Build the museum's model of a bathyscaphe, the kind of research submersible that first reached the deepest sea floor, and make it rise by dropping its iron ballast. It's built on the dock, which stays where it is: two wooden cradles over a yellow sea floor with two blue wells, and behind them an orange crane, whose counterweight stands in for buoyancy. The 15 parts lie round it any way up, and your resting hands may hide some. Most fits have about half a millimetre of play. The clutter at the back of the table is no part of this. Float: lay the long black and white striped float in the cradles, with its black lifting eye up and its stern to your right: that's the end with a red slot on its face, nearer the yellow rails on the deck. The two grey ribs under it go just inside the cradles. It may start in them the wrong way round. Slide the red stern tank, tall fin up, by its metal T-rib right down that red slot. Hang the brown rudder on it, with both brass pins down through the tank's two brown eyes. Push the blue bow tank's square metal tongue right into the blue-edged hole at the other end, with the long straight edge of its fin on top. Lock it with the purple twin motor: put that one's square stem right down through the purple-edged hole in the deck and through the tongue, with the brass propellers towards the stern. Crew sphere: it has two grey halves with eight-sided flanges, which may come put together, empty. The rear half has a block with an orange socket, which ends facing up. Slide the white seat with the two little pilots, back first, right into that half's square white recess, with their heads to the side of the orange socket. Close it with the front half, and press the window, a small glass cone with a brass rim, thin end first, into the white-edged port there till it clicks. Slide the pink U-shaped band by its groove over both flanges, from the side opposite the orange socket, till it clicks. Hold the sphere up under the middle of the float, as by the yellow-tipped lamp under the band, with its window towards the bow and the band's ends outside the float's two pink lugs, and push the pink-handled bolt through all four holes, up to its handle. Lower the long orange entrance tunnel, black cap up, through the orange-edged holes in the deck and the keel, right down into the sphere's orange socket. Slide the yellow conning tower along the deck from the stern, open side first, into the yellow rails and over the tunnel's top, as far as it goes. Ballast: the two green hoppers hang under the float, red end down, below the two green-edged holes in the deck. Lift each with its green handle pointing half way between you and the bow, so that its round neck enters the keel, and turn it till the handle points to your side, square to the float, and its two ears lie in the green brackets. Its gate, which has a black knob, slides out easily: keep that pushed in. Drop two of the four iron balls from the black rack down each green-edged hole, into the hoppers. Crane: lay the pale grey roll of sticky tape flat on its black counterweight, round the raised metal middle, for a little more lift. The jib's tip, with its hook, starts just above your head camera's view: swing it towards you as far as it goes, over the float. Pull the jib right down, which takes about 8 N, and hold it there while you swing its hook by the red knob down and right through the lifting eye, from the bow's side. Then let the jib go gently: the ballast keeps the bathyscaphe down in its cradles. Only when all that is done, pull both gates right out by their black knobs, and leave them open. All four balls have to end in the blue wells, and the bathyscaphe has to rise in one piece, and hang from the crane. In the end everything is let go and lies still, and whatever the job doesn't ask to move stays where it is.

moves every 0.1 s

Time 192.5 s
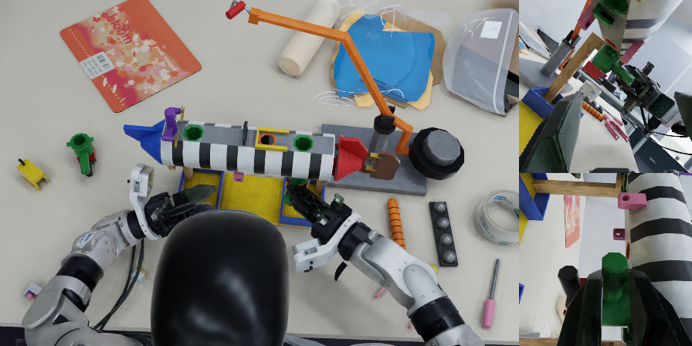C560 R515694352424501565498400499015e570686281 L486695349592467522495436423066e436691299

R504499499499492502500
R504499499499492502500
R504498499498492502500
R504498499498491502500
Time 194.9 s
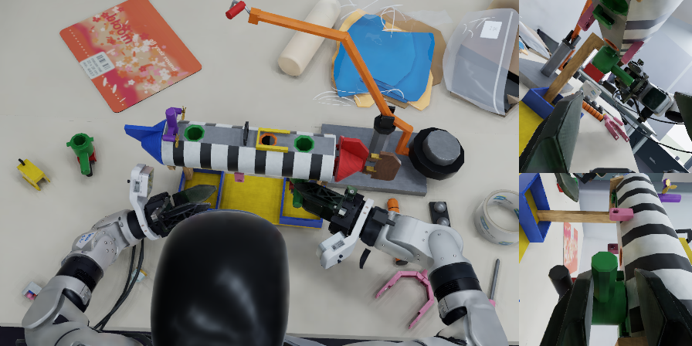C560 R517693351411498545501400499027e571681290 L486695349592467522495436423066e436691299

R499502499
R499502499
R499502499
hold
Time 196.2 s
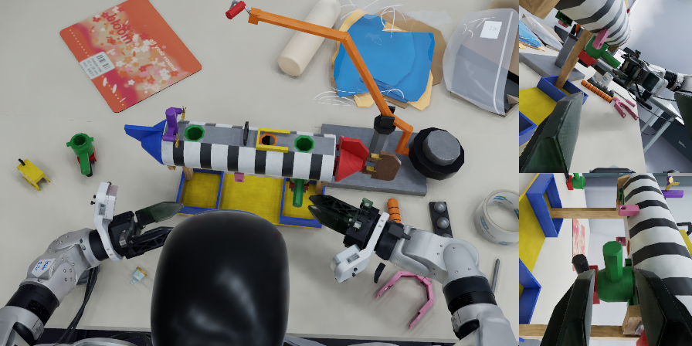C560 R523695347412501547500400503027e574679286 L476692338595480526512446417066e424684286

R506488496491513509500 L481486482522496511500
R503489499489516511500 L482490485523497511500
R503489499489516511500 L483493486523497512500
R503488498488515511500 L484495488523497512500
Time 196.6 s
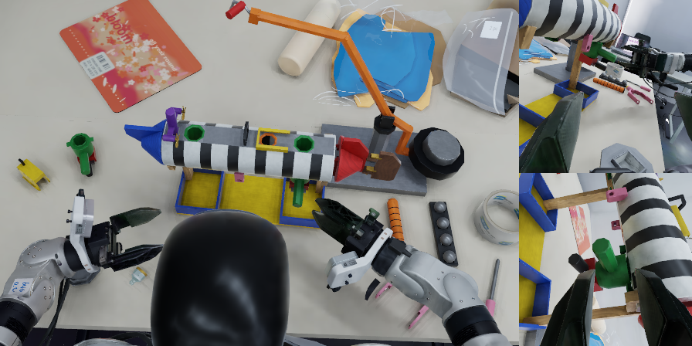C560 R525693344423499564515403517027e576678275 L468690331596487526522473406066e421679278

R502488497488515511500 L484496488523497512500
R501486497487513513500 L485498490523498512500
R500485496486512513500 L485500491522497513500
R501482496485509514500 L485502493521497513500
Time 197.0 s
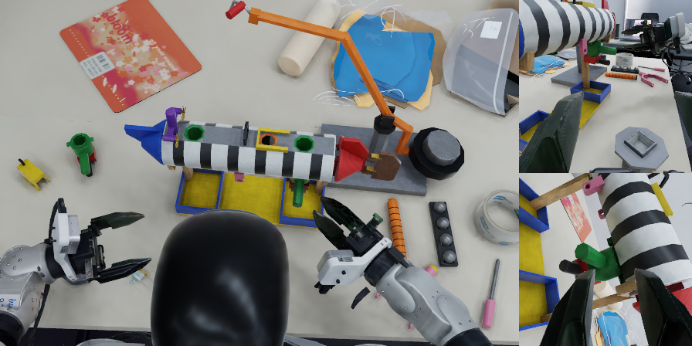C560 R525689342434500575533410529027e576676268 L464690328596493526527501404066e420678274

R501480495485507515500 L485503493521497513500
R503478495485504517500 L486503494521497513500
R505477494485501517500 L486505494520497513500
R509478493485497518500 L486506494519497513500
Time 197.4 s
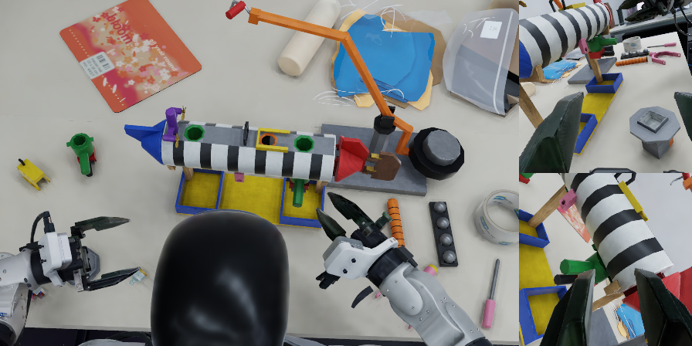C560 R526683340438503578551426543027e577671264 L459691325596500528527529408066e420678272

R512478493486495518500 L486507495519497514500
R517481492488494519500 L485507496519497515500
R522485492489494519500 L485508496518497515500
R528490490490495520500 L485509496517497516500e499496498
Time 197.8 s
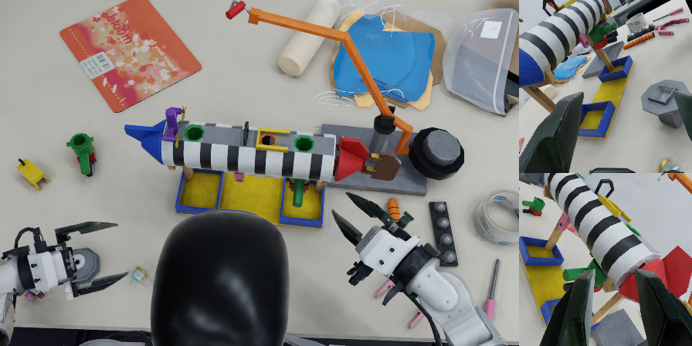C560 R532677336432500573562447558027e577668260 L455693324594509532522553418066e421679271

R532494489490496520500 L485510496516497516500e498495498
R537498488490498521500 L485510497515497518494
R539501488490499521500 L485511497515497518494
R541505488491500521500 L484510498513497519488
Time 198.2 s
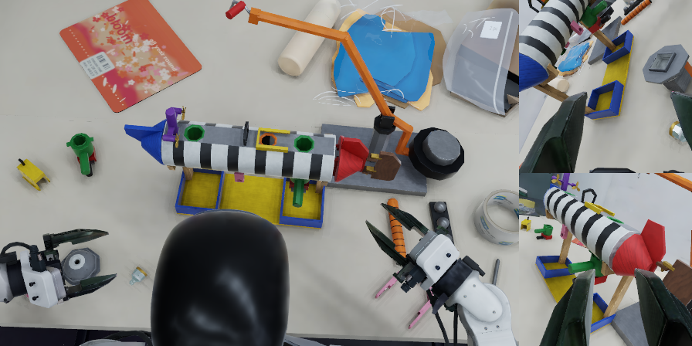C560 R543677332430492571570472566027e576669256 L450696324590521537511572431059e420678270

R542508488492500520500 L484509499512497518488
R531508491494501514500 L488508498507497513488
R531508491495500514500 L487507499506497513488
R533509490494498516500 L486508499506497516488
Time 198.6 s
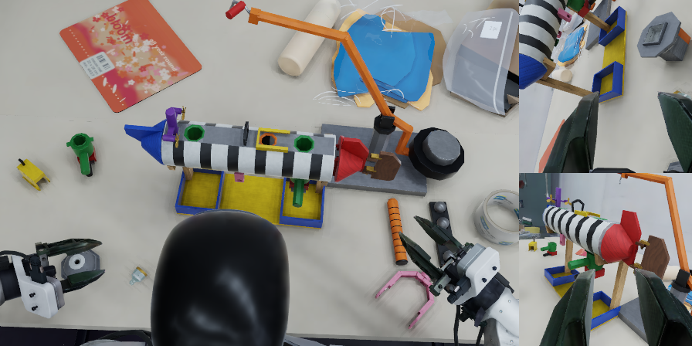C560 R553678328431484571573487568027e575671255 L447698324586531541501579439042e420678269

R531510492494499514500 L487507499505498514493
R518507495495500508500 L486508499504498516500
R508505497497500502500 L485508499503497518500
R503503499 L482509499502496522500
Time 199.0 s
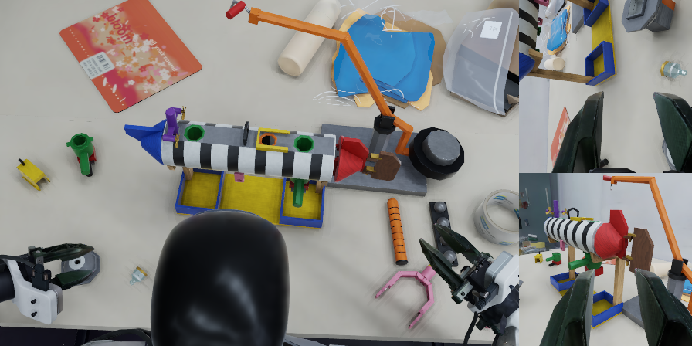C560 R560679326433478570572499569027e574674256 L442701323576547545483581444036e420677267

R502503499 L481509499501497523500
R502502499 L481508499500497523500
R502502499 L481509498498497523500e502501493
R501502500 L482509497496496523500
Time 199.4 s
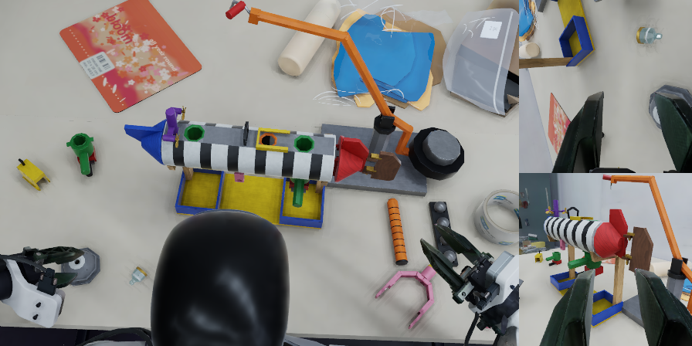C560 R560679326432478570572499569027e574674256 L437703323561564547465575444036e421677265

L481508498495496523500
L481508497494496523500
L481509496493495522500
L482508496492495522500
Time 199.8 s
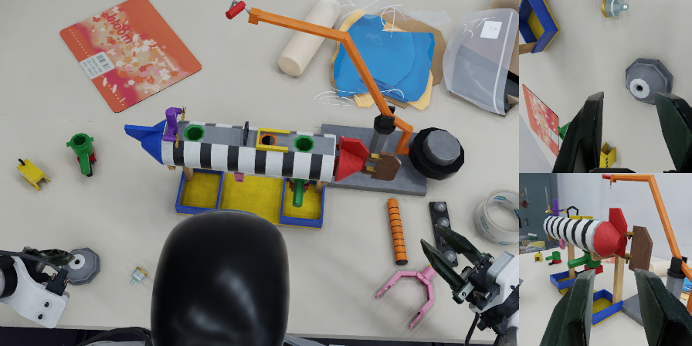C560 R560680326433478571572499569027e574674256 L430706322537582544447558438036e421676263

L482508495491495522500
L482508495491494522500
L482509494490493521500e496484497
L482509494490492521500e496481498
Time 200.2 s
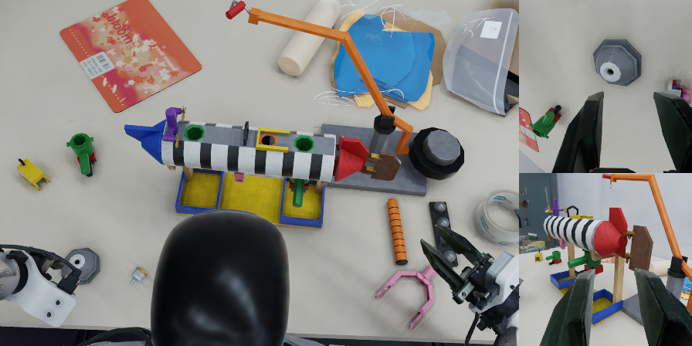C560 R560680326432479571572499569027e574674256 L425708320512593535438535429036e420673263

L482509494490491520500
L488506497494493512500
L489507495493493511500
L489507494493493511500e497485503
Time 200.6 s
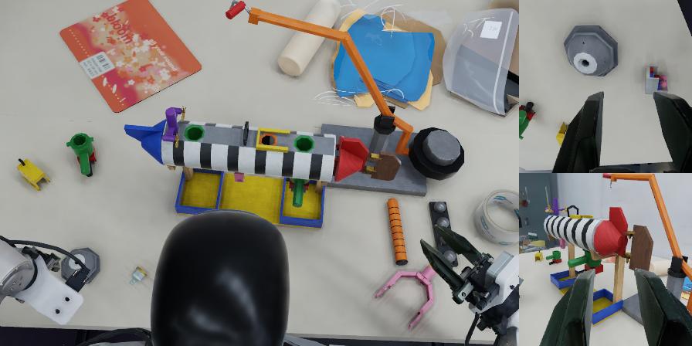C560 R560680326432479571572499569027e574674256 L422710320496596529439520423036e419670263

L489507494493493512500e497483505
L492505496496494508500
L493505497497494506500
L491506495495493507500
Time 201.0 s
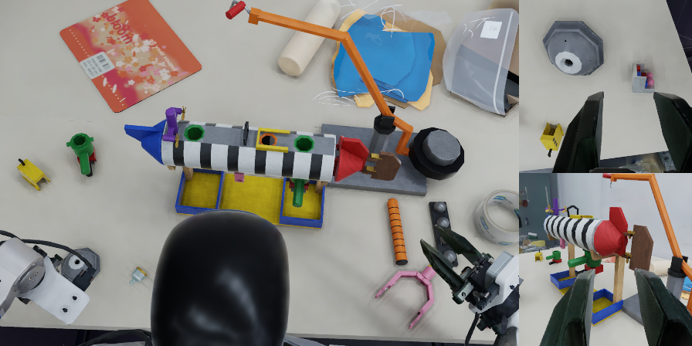C560 R560680326432479571572499569027e574674256 L420712318483596522443508419036e418665265

L490507494493492509500e498485510
L491506495494492509500e498484511
L493504496497494506500
L495502499500496502500
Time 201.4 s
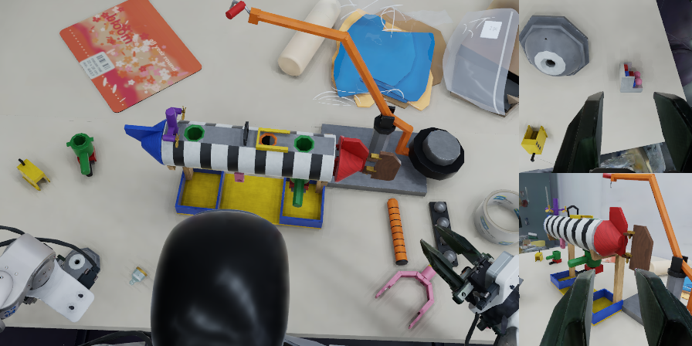C560 R560680326432479571572499569027e574674256 L419713317474595515447499415036e417661268

L496501498
L496502498
L496501498
L496501499
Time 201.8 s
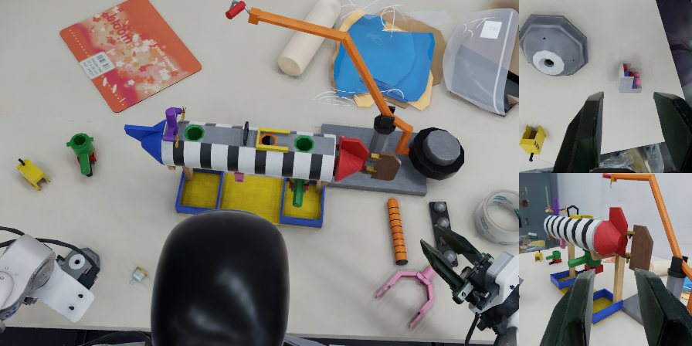C560 R560680326432479571572499569027e574674256 L418713317474595515448499415036e417661268

L497501499
L498500499
hold
hold
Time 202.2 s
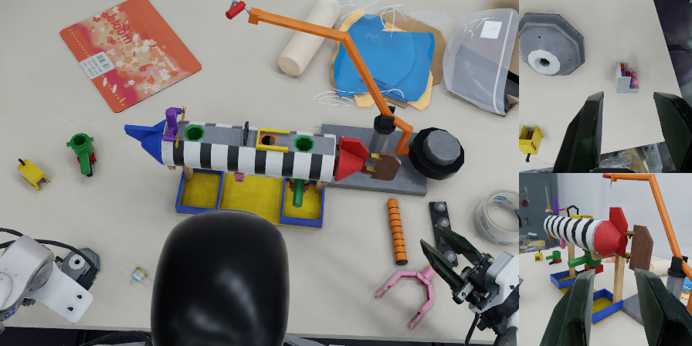C560 R560680326432479571572499569027e574674256 L418713317474595515449499414036e417661268

hold
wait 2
L497507502500501500500
L495514503500502499500
L494519502
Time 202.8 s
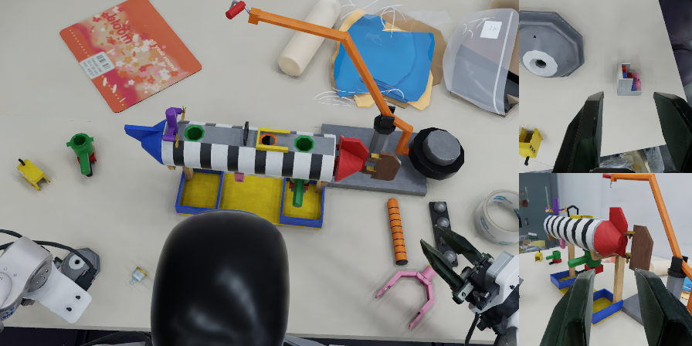C560 R560680326432479571572499569027e574674256 L417716317474595515448500415036e417661268

L494518502500502499500
L496513502
L497511501
L498510502
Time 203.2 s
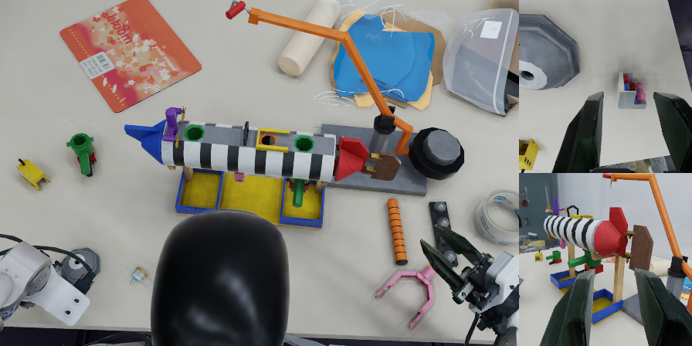C560 R560680326432479571572499569027e574674256 L415720318475596516447500415036e417661270

L497509502
L498506501
L498506500
L498506501
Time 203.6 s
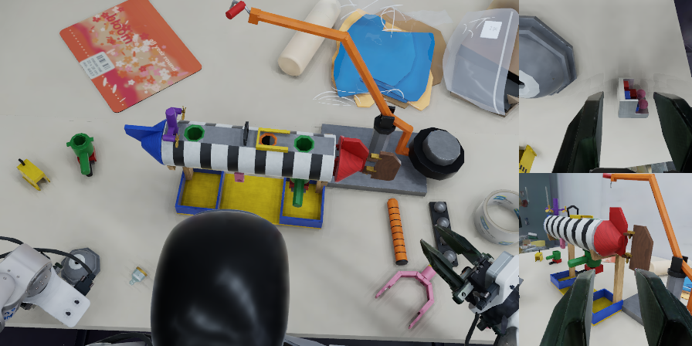C560 R560680326432479571572499569027e574674256 L415723318476596516447500415036e417660271

L498507502
L498507502
L499505500
L499503499
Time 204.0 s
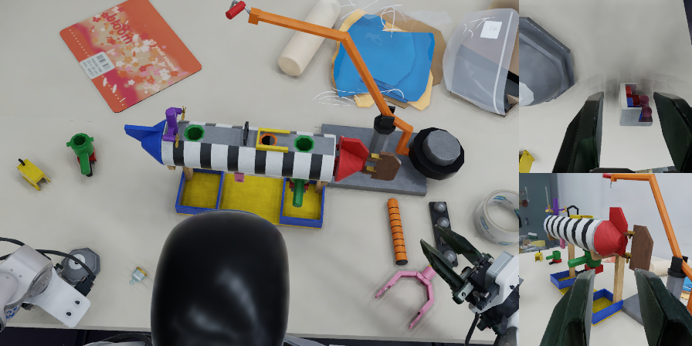C560 R560680326432479571572499569027e574674256 L414725319476596516447500415036e417660273

hold
hold
hold
hold
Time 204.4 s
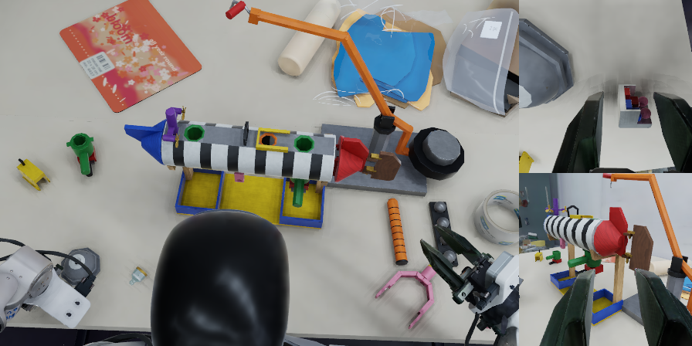C560 R560680326432479571572499569027e574674256 L414726318476596515447500415036e417660273

L500499501500501500495
L500499501500501500495
L500499501500501500490
L500500501500500500490
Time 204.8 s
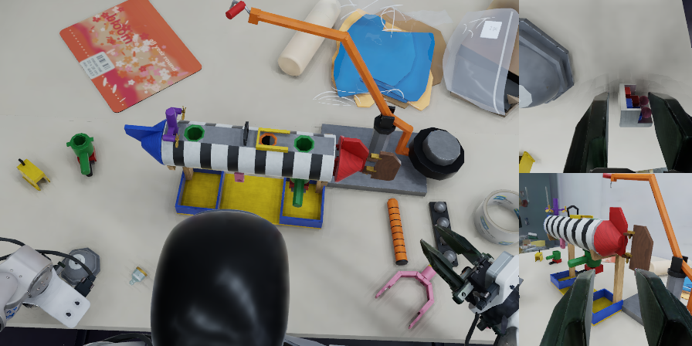C560 R560680326432479571572499569027e574674256 L414725319475596515446500416025e417660273

L500500500500500500490
L500500500500500500490
L500501499500500500490
L500500500500500500492
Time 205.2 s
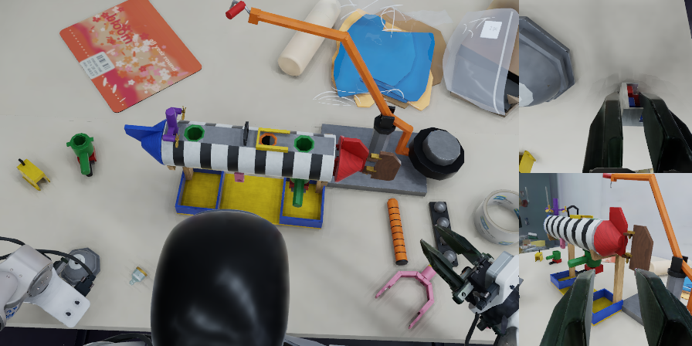C560 R560680326432479571572499569027e574674256 L414725319475596516446500416013e417660273

L500500500500500500494
L500500499500500500495
L500500499500500500495
L500500500500500500505
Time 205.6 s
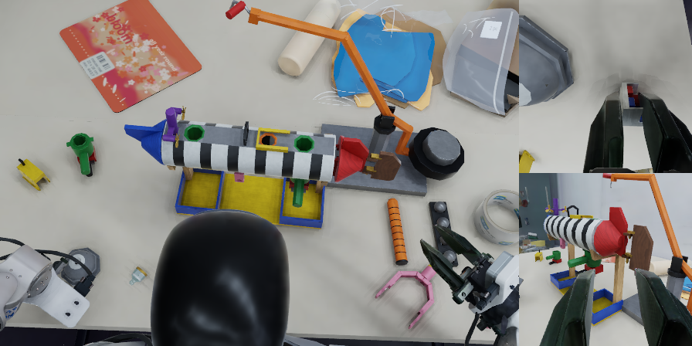C560 R560680326432479571572499569027e574674256 L414725319475596516446500416013e417660273

hold
hold
hold
hold
L502488501
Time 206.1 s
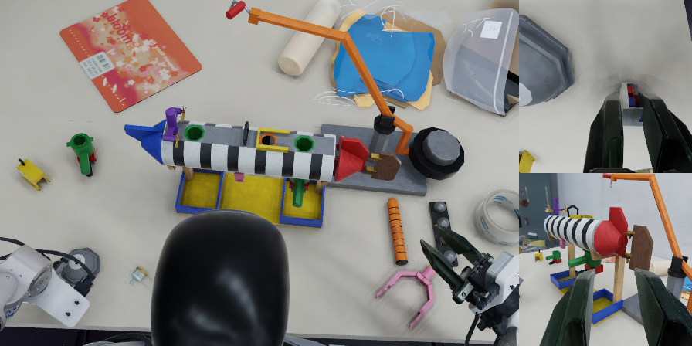C560 R560680326432479571572499569027e574674256 L414725319475596516446500416013e417660273

L504476501
L508476504502497492500
L510481507504495485500
L510489506504492480500
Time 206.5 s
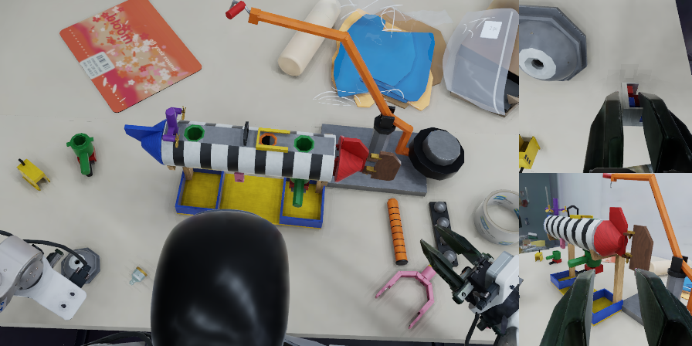C560 R560680326432479571572499569027e574674256 L416719319484597516450506414013e417660270

L510492505503491479500
L511493506504491478500
L512494506504490478500
L513494505504489478500
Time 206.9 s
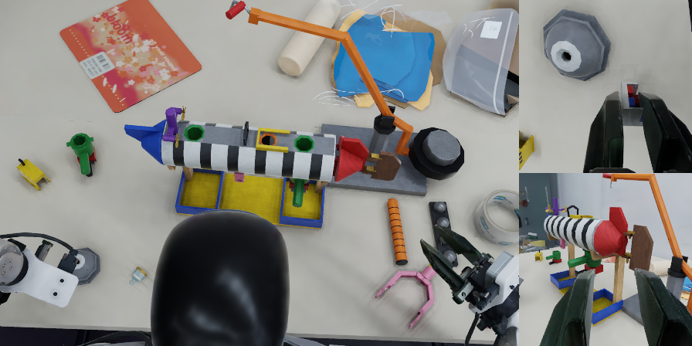C560 R560680326432479571572499569027e574674256 L419717320506598518463519409013e417662269

L513494505504489478500
L513494504504489478500
L513494505504489478500
L513493504504489478500
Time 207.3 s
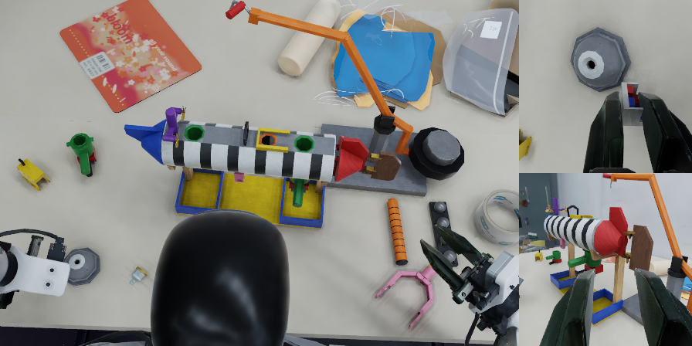C560 R560680326432479571572499569027e574674256 L423716322525594524480529406013e417664268

L513492504504488479500
L513491504504488479500
L512489505504487480500
L512487505505487480500
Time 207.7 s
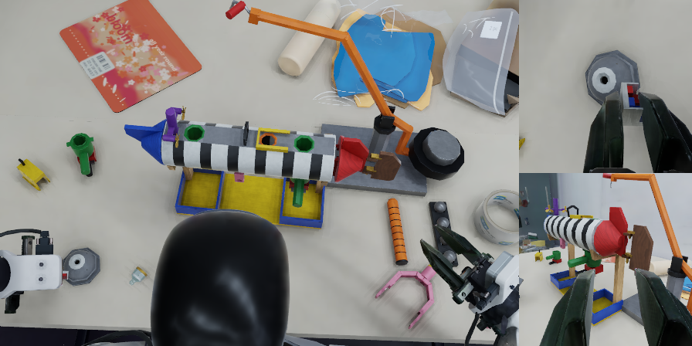C560 R560680326432479571572499569027e574674256 L427714322543584532502535406013e418667266

L512486504505486480500
L514484503506486481500
L515482502506486481500
L519479501506485482500
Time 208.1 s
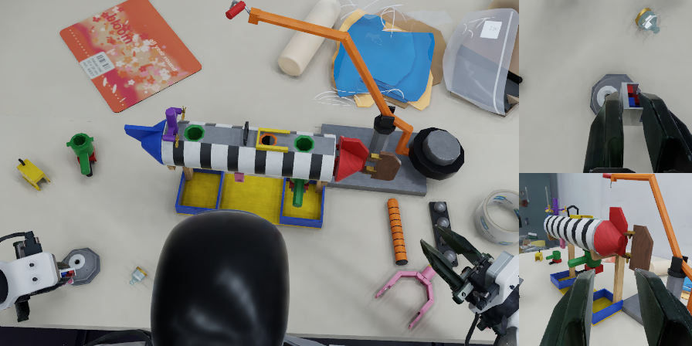C560 R560680326432479571572499569027e574674256 L432710322555570546530536411013e420670259

L523476500506485482500
L531477499504486482500
L537478500503487483500
L530484500502491488500
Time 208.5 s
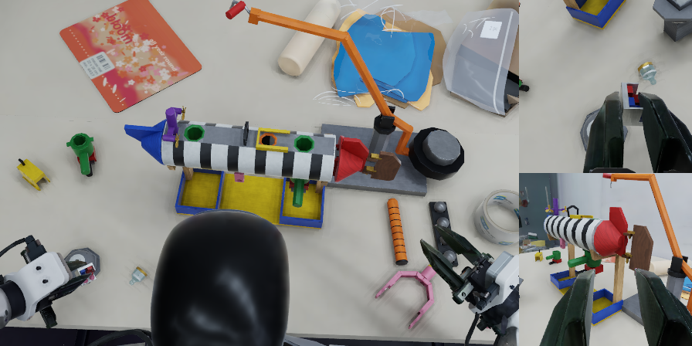C560 R560680326432479571572499569027e574674256 L442704321558556559551530420013e424670251

L532489501501492488500
L536493502500491486500
L534496500499492487500
L536500501499491486500
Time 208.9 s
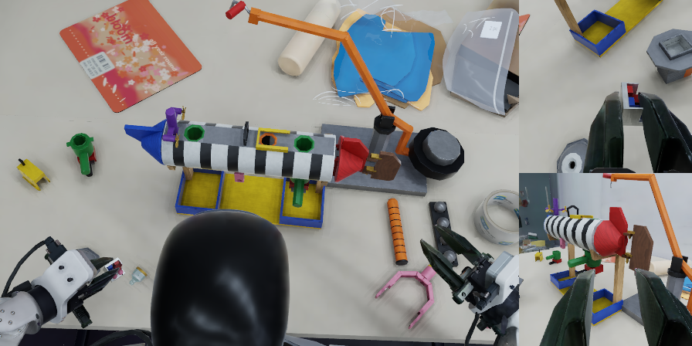C560 R560680326432479571572499569027e574674256 L453701323558548566564524427013e426671248

L539502503499490485500
L534502501499492487500
L531503501499493488500
L528503502500492488500
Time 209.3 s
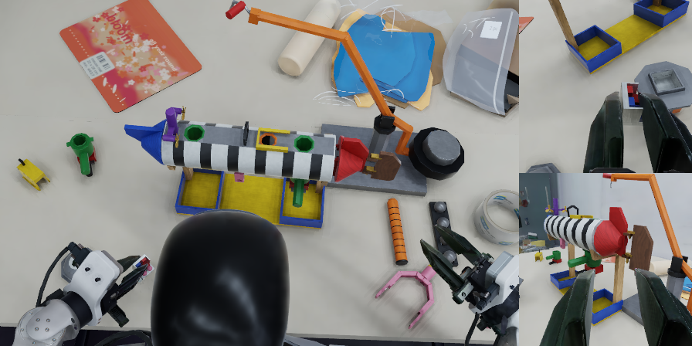C560 R560680326432479571572499569027e574674256 L462702324557540572573515434013e427675247

L529503502500493489500
L525503500500495491500e502507503
L521504499500497493500e500505503
L517503499500498494500
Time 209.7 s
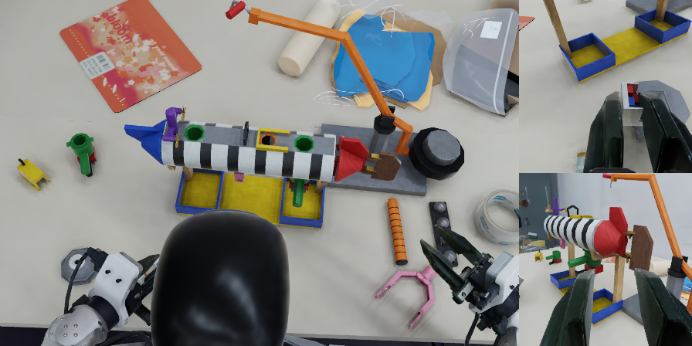C560 R560680326432479571572499569027e574674256 L470704326554534577580507441013e429679248

L515502499500498494500
L513502498500498495500
L513502498500498495500
L513502499500498495500
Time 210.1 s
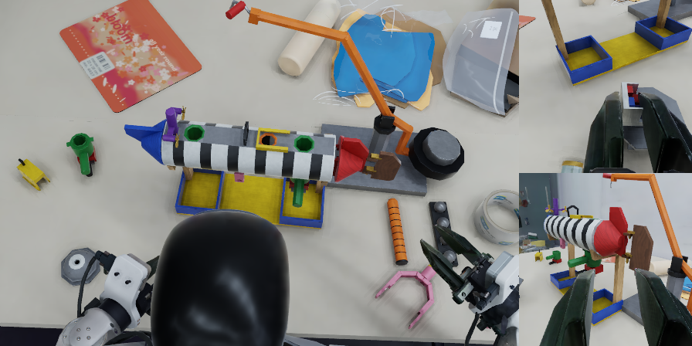C560 R560680326432479571572499569027e574674256 L473705327552531580583504444013e430682249

L513502499500499495500e501504503
L510501498500500497500e499501502
L507499497
L505497497
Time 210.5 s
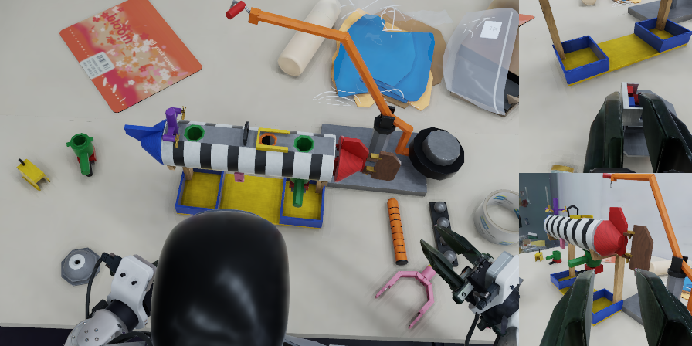C560 R560680326432479571572499569027e574674256 L474706327552530580584502445013e430683250

L505497497
L505498497
L505498497
L504497498
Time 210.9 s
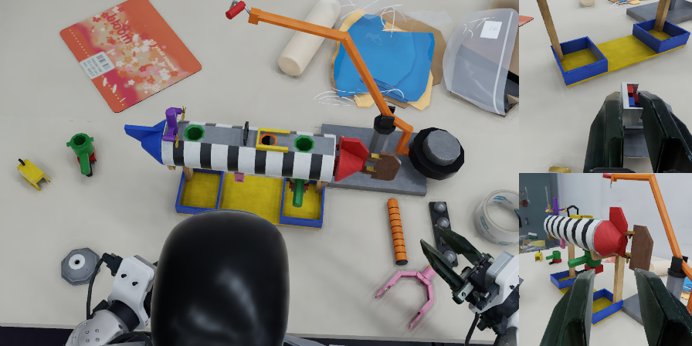C560 R560680326432479571572499569027e574674256 L475706327552529580583502445013e430683250

L503498498
L502499499
hold
hold
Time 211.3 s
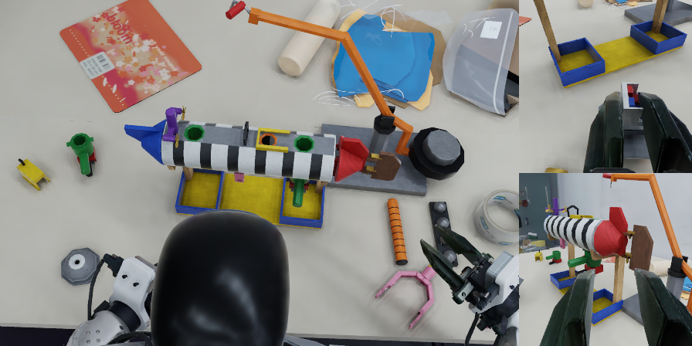C560 R560680326432479571572499569027e574674256 L475705326553529580583501445013e430683249

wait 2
L500501500
L500502501
L500503501
L499505501501500500500
L500505501
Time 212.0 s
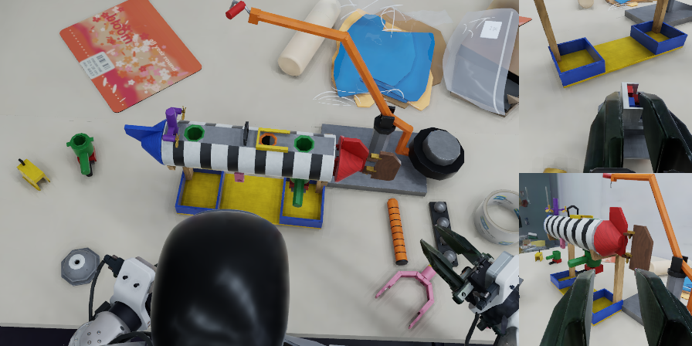C560 R560680326432479571572499569027e574674256 L476706326553528580583501445013e431684249

L500504501
L500504500e496498504
L499504500e495497504
L499504500
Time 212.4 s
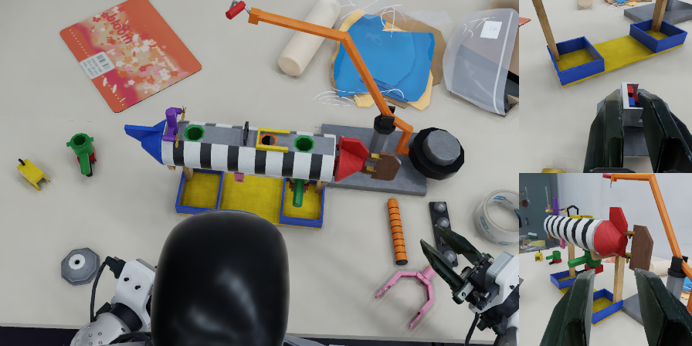C560 R560680326432479571572499569027e574674256 L476707326553527580583502444013e430683250

L499504501
L499504501
L499505501
L499505500
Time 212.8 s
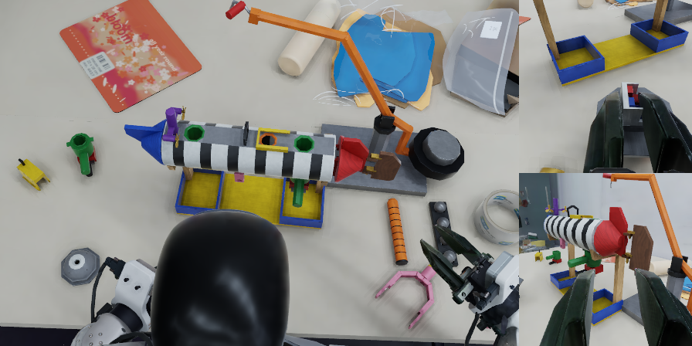C560 R560680326432479571572499569027e574674256 L476708326553527580583501445013e430684250

L499506500
L500505500
L500505501
L499504501
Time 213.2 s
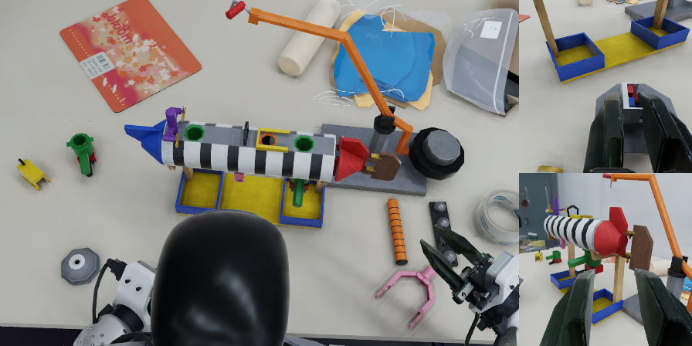C560 R560680326432479571572499569027e574674256 L476709326553527580583501445013e431684250

L499504500
L499504500
L499504500e496498504
L499503501e496498504
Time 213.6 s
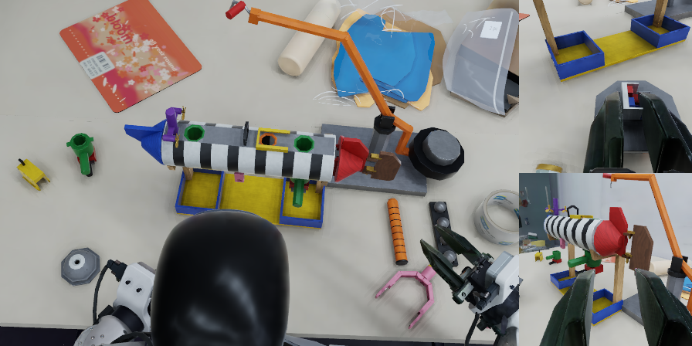C560 R560680326432479571572499569027e574674256 L476710326553527580583502444013e431684250

L499502501
hold
hold
hold
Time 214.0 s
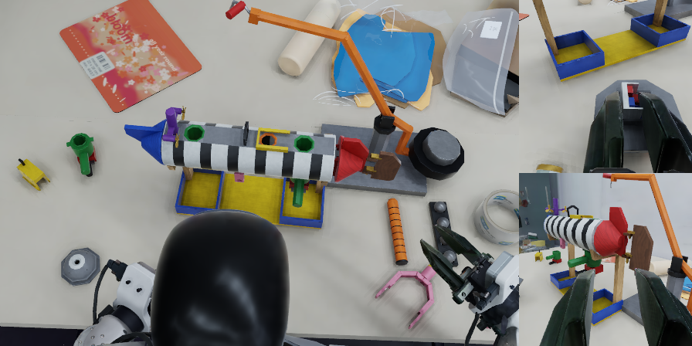C560 R560680326432479571572499569027e574674256 L476710326553527580583502444013e430684251

hold
hold
L500501500499500500514
L500500500499500500513
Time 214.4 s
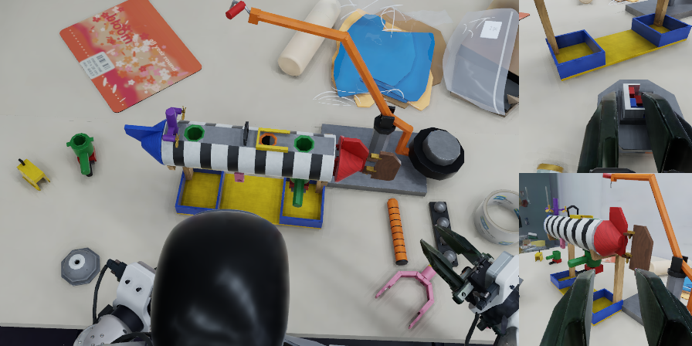C560 R560680326432479571572499569027e574674256 L475711327553528580583501445021e430684251

L500500499500500500508
L501499499
hold
hold
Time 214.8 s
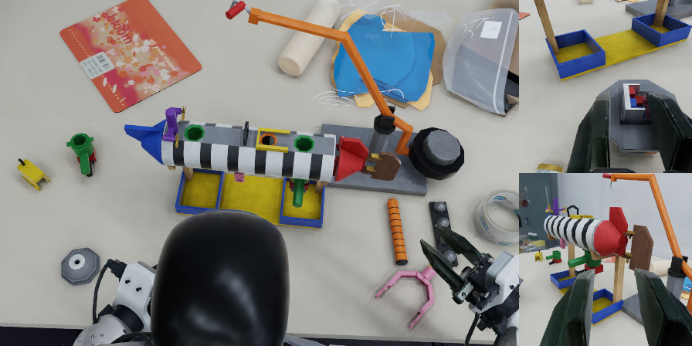C560 R560680326432479571572499569027e574674256 L475711327553528580583501445025e430684251

hold
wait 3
L494498492
L489495484
L476495483499500502500
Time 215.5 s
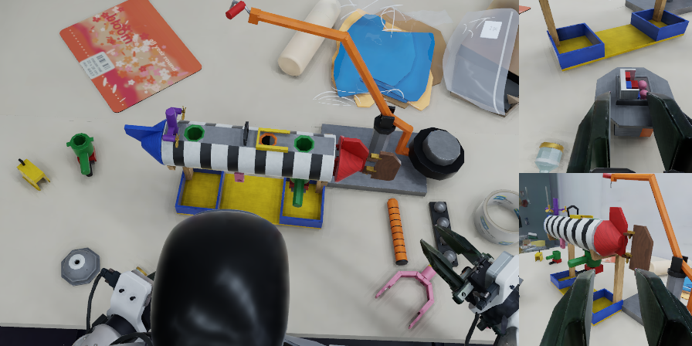C560 R560680326432479571572499569027e574674256 L474711323552529580584500445025e430681248

L467495488499501503500
L470497495
L467502501499499502500
L463506503497499503500
